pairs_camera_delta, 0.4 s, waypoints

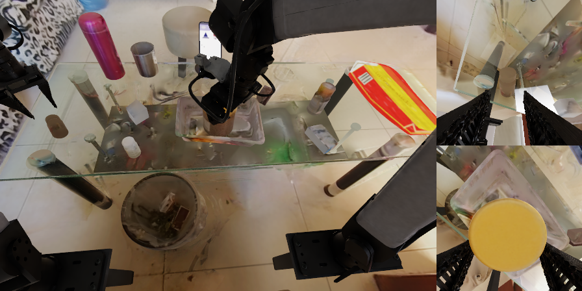R 17 -89 505, -25 39 89, 64 -62 45, 94. L -448 -93 513, 12 70 71, 75 -54 40, 54. Camera 458, 4 -55 -84

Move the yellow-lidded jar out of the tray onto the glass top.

R: position x=-15 y=-14 z=+5 rotation rx=+1.0 ry=-0.5 rz=+0.8 | L: rotation rx=+0.1 ry=+0.1 rz=+0.1 grip=-1
